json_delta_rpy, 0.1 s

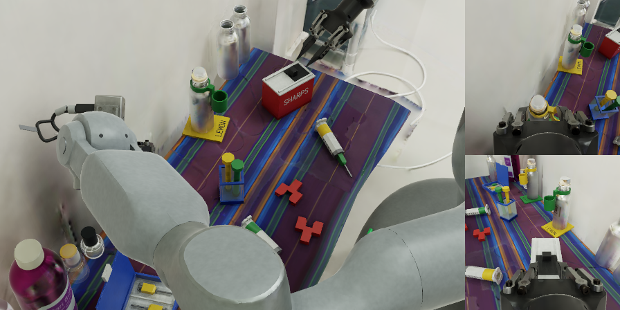R 470 -324 120, 36 73 -58, 90 -44 1, 30. L 619 144 204, 28 -53 -80, -90 -45 -2, 47. Camera 141 676 1068, 29 -55 -78, -89 -46 0

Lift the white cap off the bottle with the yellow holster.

{"right": {"position": {"x": -0.2, "y": -0.4, "z": -0.1}}, "left": {"position": {"x": 1.4, "y": 1.6, "z": -0.3}, "rotation": {"roll": -0.3, "pitch": 0.1, "yaw": 0.7}}}
